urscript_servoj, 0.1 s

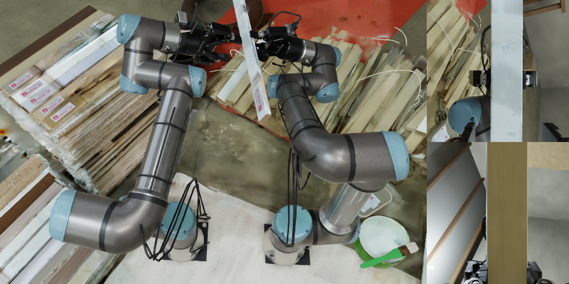R joints -84 -91 -112 -52 205 -170, 423 -30 583, -20 89 41, 2 42 -91, 42. L joints 79 -114 102 -120 -146 139, 362 16 604, 21 -89 -41, -1 -42 91, 72. Camera -472 22 1418, 54 4 -84, 4 -100 -2
servoj([-1.4692, -1.5879, -1.9595, -0.9012, 3.5818, -2.9591]) # right
rq_move(133) # right
servoj([1.3731, -1.9861, 1.7733, -2.0964, -2.5516, 2.4199]) # left
rq_move(46) # left

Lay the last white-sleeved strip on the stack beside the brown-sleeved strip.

rq_move(249) # right
servoj([1.3430, -1.9817, 1.7892, -2.1483, -2.5311, 2.3812]) # left
rq_move(44) # left
